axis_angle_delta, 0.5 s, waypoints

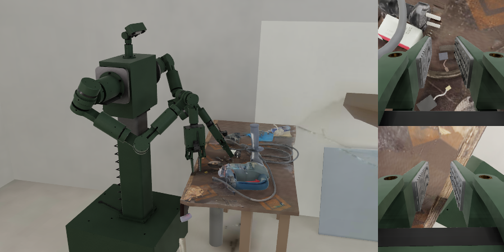R 450 -215 78, 4 4 -100, -85 -53 -6, 25. L 542 96 38, 49 25 -83, 46 -89 1, 27. Camera 943 -1678 857, -32 88 -34, 94 34 0

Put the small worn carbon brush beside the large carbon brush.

right rotation: -0.55 -0.79 -0.27 0.1; gripper: 2.7
left position: 0.0 -0.1 -1.7; rotation: 0.59 -0.80 -0.09 1.4; gripper: 2.8
